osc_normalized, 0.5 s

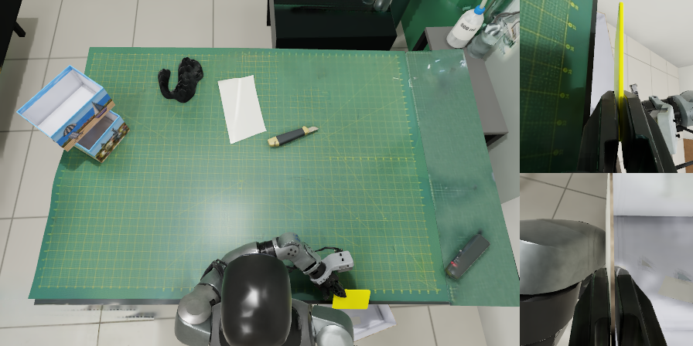R -35 -195 -64, 67 24 -70, 32 -95 -1, 2. L 68 -222 61, -51 -68 -52, -71 -1 71, 3. Camera 37 12 1027, 37 -1 -93, 0 -100 1

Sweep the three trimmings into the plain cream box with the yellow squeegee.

[-0.193, -0.228, 0.028, -0.010, 0.060, -0.448, 1.00, 0.405, 0.335, 0.048, 0.004, 0.015, 0.344, 1.00]
